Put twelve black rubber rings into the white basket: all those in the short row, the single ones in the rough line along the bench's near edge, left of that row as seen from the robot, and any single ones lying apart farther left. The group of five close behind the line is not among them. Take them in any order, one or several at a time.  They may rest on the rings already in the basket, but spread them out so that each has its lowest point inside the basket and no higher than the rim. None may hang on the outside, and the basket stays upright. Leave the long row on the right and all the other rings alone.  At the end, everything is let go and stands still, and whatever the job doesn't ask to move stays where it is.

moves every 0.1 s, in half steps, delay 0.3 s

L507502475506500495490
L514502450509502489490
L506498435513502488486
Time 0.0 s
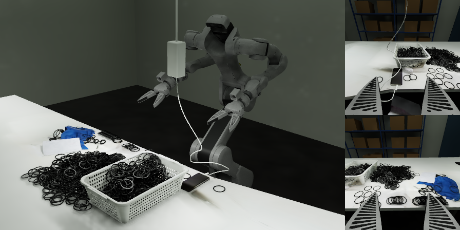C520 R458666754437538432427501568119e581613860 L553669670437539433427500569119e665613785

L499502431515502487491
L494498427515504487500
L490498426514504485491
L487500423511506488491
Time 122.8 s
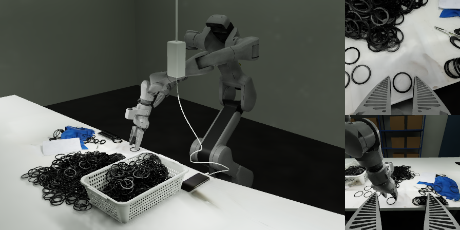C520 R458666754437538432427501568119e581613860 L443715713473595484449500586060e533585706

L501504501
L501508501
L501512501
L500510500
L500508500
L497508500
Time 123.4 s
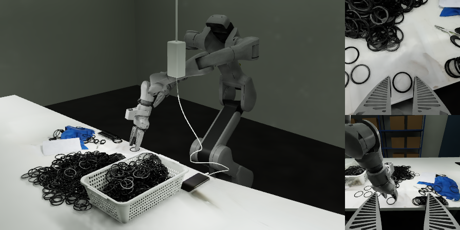C520 R458666754437538432427501568119e581613860 L444716713473595484449500586060e533585706

L497504500
hold
hold
hold
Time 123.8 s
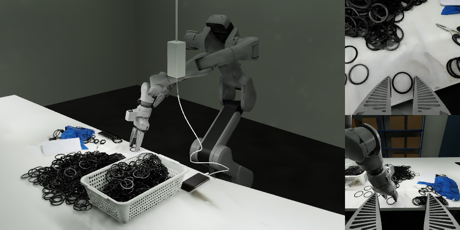C520 R458666754437538432427501568119e581613860 L443718713473595484449500586060e533586707

L500500500501502499486
L500500500501502499486
L500500503500500500494
L501500501500500500495
L500500500500500500495
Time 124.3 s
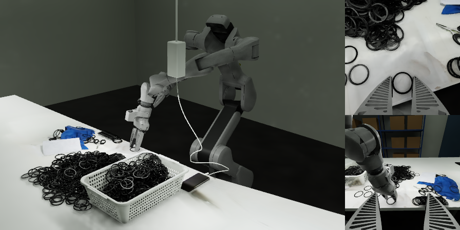C520 R458666754437538432427501568119e581613860 L443718713473595485450500586051e532586707

L500500500500500500495
L500500500500500500505
hold
hold
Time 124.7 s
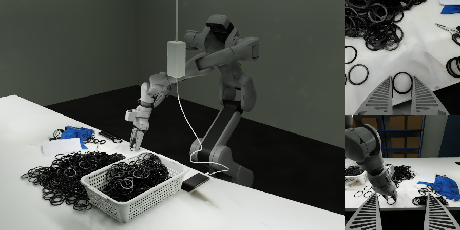C520 R458666754437538432427501568119e581613860 L443718713473595484450500586051e533585706

hold
L500482497
L503462494
L510442467500496500500
L517430439499494501500
L523426412497488503500e536450424
L528426402497482503500e543452426
L532432395496478504500
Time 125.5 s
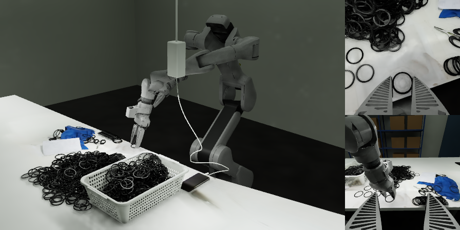C520 R458666754437538432427501568119e581613860 L446709709473595484449500586051e536580700

L531430400496476504500
L531428400496476504500
L531426400496476504500
L527438414496478504500
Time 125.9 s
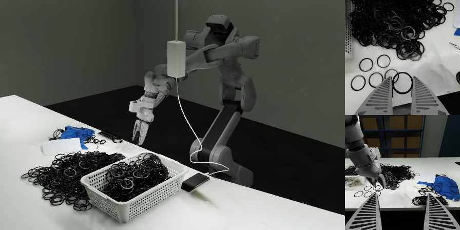C520 R458666754437538432427501568119e581613860 L452696690474594478439501579051e544570687

L521450427496482504500
L512470457499488501500e514470495
L514476455499488501500e511472498
L514470444497486503500
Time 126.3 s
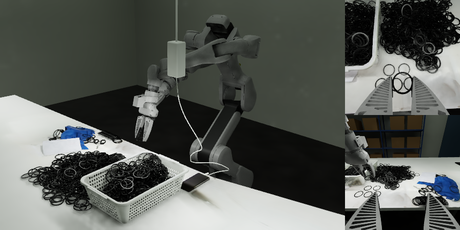C520 R458666754437538432427501568119e581613860 L458685673476593472428502570051e551563680

L520474436498484504500
L523480433497484503500
L525486432497484503500
L525490432497484503500
